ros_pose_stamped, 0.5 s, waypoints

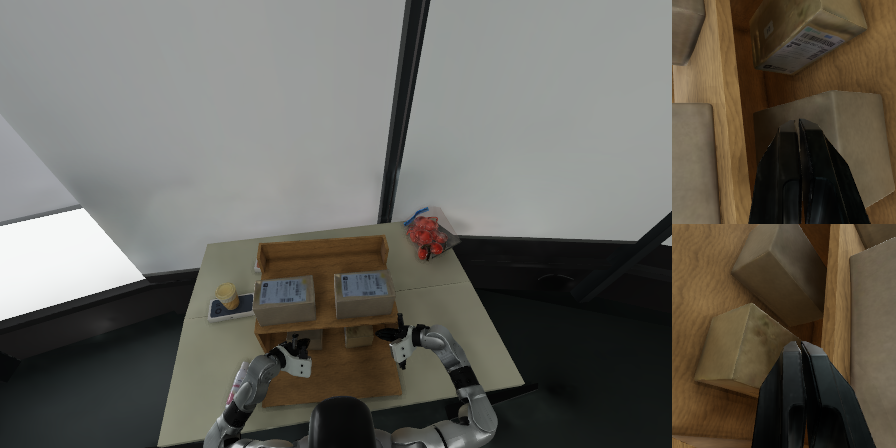R 291 -128 211, 31 84 -45, 61 19 77, 0. L 288 85 187, 59 -62 -52, -57 14 -81, 0. Camera -56 6 1043, 70 -3 -71, -5 -100 -1
right_pose: {position: {x: 0.2914, y: -0.1279, z: 0.2110}, orientation: {x: -0.366, y: -0.768, z: -0.523, w: 0.048}}
right_gripper: {position: 0.0000}
left_pose: {position: {x: 0.2877, y: 0.0848, z: 0.1872}, orientation: {x: -0.448, y: 0.746, z: -0.481, w: 0.105}}
left_gripper: {position: 0.0000}

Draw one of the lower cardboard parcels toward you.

right_pose: {position: {x: 0.2982, y: 0.0133, z: 0.0896}, orientation: {x: -0.481, y: -0.784, z: -0.391, w: -0.033}}
left_pose: {position: {x: 0.3044, y: 0.1856, z: 0.0852}, orientation: {x: -0.522, y: 0.645, z: -0.500, w: 0.249}}
